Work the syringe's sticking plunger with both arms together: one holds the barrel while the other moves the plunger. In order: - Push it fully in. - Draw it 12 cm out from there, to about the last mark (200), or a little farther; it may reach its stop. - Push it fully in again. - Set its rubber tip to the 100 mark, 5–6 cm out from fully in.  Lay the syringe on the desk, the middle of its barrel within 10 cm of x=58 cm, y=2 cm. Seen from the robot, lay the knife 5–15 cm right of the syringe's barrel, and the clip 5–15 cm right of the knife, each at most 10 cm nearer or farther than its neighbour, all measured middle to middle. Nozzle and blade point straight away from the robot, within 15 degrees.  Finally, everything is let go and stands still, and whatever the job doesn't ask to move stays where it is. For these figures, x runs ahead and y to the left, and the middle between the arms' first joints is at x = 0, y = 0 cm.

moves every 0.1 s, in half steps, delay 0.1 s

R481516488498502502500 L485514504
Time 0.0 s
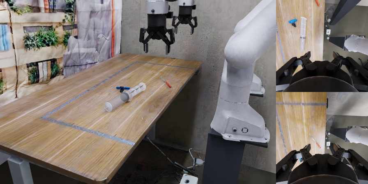C523 R567559613500600502592501460085e675473565 L517561500503600501592498460085e622473451

R461532473494504503500 L471530508500504500500
R446544463492504503500 L458542513
R446544465492504503500 L454542512500504500500
R448538467494504503500 L456536511
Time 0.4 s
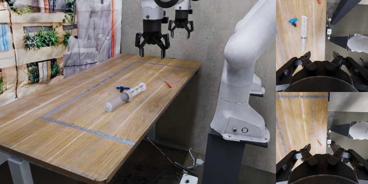C523 R559565608498600498591501458085e669470567 L512567501503600501591498458085e616470454

R469524478 L475522505500502502500
R467526478496502501500 L475524507498504502500
R459528473493504505500 L468526510
R446542463491504505500 L456542513500504500500
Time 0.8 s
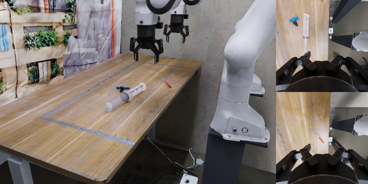C523 R552571603496600494590501456085e662468571 L506572503501600500590499456085e608467458

R465530477494502501500 L469530508
R466524482494504501500 L473522507500502500500
R459526475494504503500 L470522510500504500500
R447544461493504505500 L458540513
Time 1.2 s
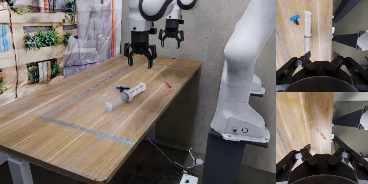C523 R544577598494599489589500454085e653466574 L499578505501600500589499454085e598466462

R465532475 L471532508
R466524480496502503500 L473524507500504502500
R461526475494504503500 L470522510
R444544463492504503500 L458540513500504500500
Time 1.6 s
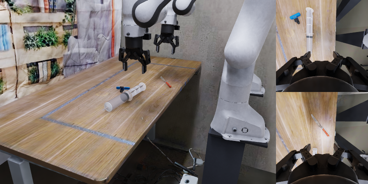C523 R536583592491599486588501452085e644465577 L493584507501600500588499452085e589465466

R465532477494502501500 L471532508
R466524480496502503500 L471524508500502500500
R461524473493504505500 L471524508502504502500
R447544461491504505500 L458540513
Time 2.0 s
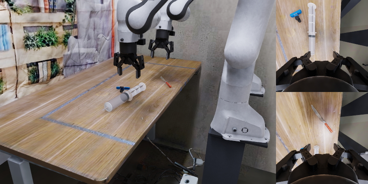C523 R528590586489598482586501450085e633466579 L486590509501600500587499450085e580466470

R463534477496502503500 L471534508
R464524481496502503500 L473524509500504500500
R461526473494504503500 L470524510
R450540463492504503500 L460538511500504500500
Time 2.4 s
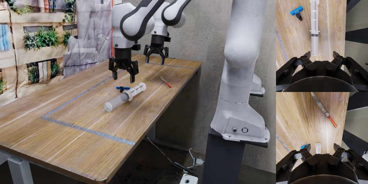C523 R520596581486597478585500448085e623468581 L480596511500600500586500448085e571468474

R463534477 L468534510
R473518487496502503500 L477518507
R476512485496502503500 L483510504500502500500
R474522481 L481518504
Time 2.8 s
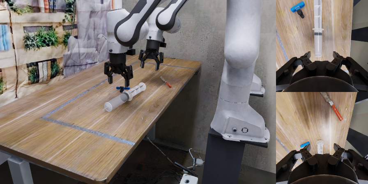C523 R513602576484596475584500446085e614471582 L474602512500600500585500447085e563471477

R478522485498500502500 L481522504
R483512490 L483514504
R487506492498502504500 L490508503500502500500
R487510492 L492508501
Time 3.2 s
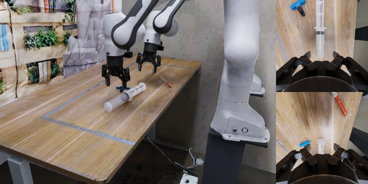C523 R509605574483595474584500445085e609473582 L471605513500600499584499446085e560473479

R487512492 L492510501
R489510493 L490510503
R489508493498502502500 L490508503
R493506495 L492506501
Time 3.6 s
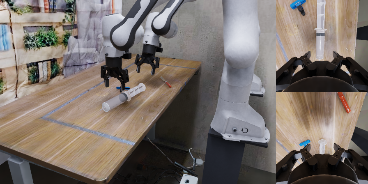C523 R507607572482595473583500445085e607474582 L470607514500600499584499446085e558474480

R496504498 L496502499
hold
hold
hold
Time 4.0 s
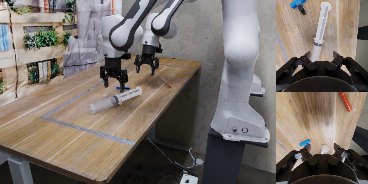C523 R507608572481594473583500444085e606475582 L469607514500600499584499446085e557474480

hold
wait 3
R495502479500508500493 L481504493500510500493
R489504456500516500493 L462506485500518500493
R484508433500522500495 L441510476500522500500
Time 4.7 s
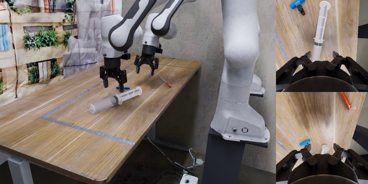C523 R506608569480594473581500441080e605475581 L467607513500600499581500441080e556475480

R485512430500526500500 L439512476500524500500
R487510448502522500500 L452510484500520500500
R485528462502514500500 L469530492500512498500
R485540474502508498500 L482544496500508498500
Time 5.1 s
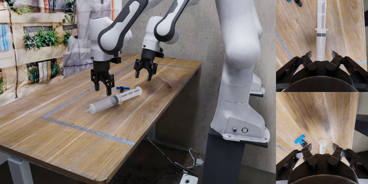C523 R503610556476594476571500429078e602477577 L456610508499600499571500430078e548479481

R484546480500506500500 L484550498500508500500
R490524487 L488528498
R493514491 L496516499
R495518495 L500516500
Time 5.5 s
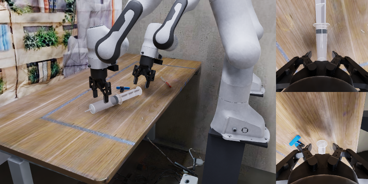C523 R501617553475594477568500427078e595481576 L454618508500600499568500427078e542484482

R493526495 L502526500
R493522495 L500524502
R494512497 L500516502
R494510497 L500512500
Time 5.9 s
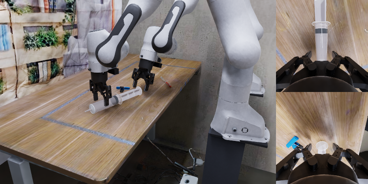C523 R500622552475594477568500427078e592484576 L454622508500600499568500427078e540485482

R496514498 L500514500
R497516496 L500516502
R497512496 L500512502
R496504498500500500460 L498506502502500500460
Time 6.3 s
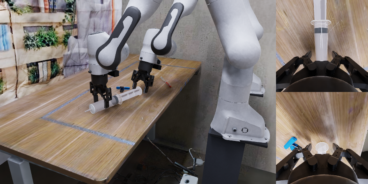C523 R499625551475594477568500427078e590485576 L454625508500600499568500427078e539487483

R498500500500500500460 L498502500500500500460
R500498500500500500460 L500500500500500500460
R502500500500500500460 L500500502500500500460
R502500500500500500460 L500500502500500500460
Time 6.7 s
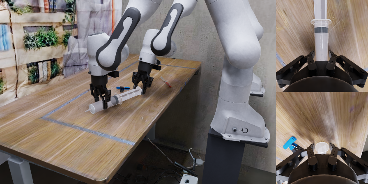C523 R499625551475594477568500427050e590486576 L454625508500600500568500427050e539487483

R502498500500500500460 L500500500500500500460
R502500500500500498460 L502500500500500500460
R502500502500500498460 L502500500500500500460
R502498502 L502500500500500500460
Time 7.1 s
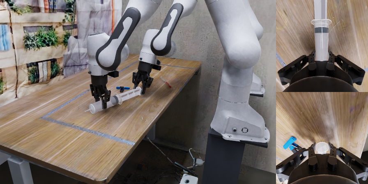C523 R499625551475594477568500427046e590486576 L454625508500600500568500427044e539487483

R502500500
hold
hold
hold
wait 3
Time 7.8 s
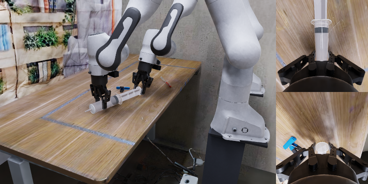C523 R499625551476594477568500427046e590486575 L454625508500600500568500427044e539487483

hold
R484486486 L500486500
R468472470 L500472500
R451462455 L500462500
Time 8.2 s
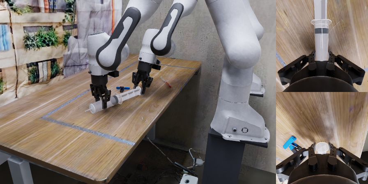C523 R497624549476594477568500427046e590486574 L454624508499600500568500427044e539486482

R450464453 L500464500
R456474462 L502476502
R453476460 L500478502
R453478460 L500478502
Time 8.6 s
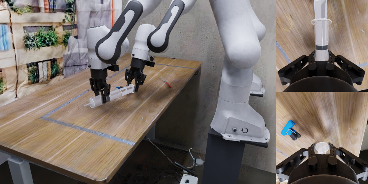C523 R488617541476594477568500427046e590486569 L454618508499600500568500427044e543483481

R454478462 L500478500
R471486476 L502486500
R476496481 L502496500
R478500483
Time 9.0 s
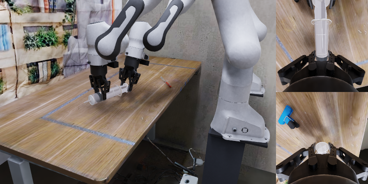C523 R482614534476594477568499427046e588489566 L454614508499600500568500427044e545482481

R472500480
R478500485
R481500488
R483500490
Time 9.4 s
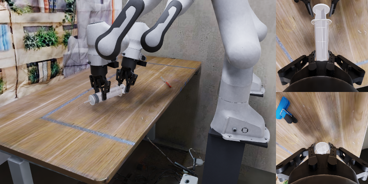C523 R478614531476594477568499427046e586491564 L454614508499600500568500427044e545482481

R483500490
R485500490
R485498490
R487498492
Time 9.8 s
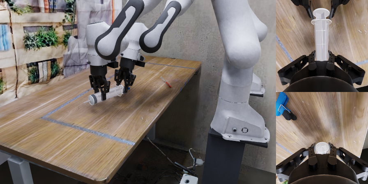C523 R476614529477595477568499427046e585492563 L453614507499600500568500427044e544482481

R489498495 L503500504
R491498495 L505500507
R491498495 L505500507
R491498495 L505500505
R491498495 L505500505
R491498495 L505500505
R491498495 L505500505
R491498495 L505500505
R507498511 L505500505
R525498527 L505500505
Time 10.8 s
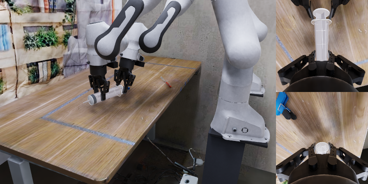C523 R476614529477595478568499427046e585492563 L453614507499600499568500427044e544482481

R545498546 L505500505
R554498553 L499498496
R545498542 L497500494
R543498542 L497500494
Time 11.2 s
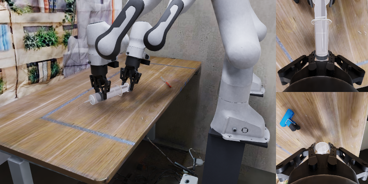C523 R484614537477595478568499427046e589487567 L454614508500600500568500427044e545482481

R543498542 L497500494
R545498544 L497500496
R525498525 L497500496
R518498518 L497500496
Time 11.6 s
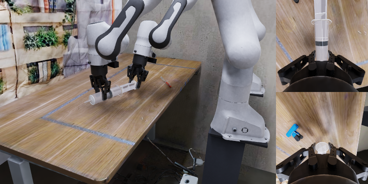C523 R493614545477595477568499427046e594483571 L454614508500600500568500427044e545482481

R516498518 L497500496
R523498525
R518498520
R512500514
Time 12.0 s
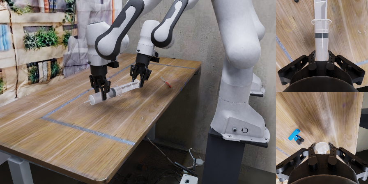C523 R497614549477595477568499427046e596481573 L454614508500600500568500427044e545482481

R511500511
R510500513
R510498513
R510498513
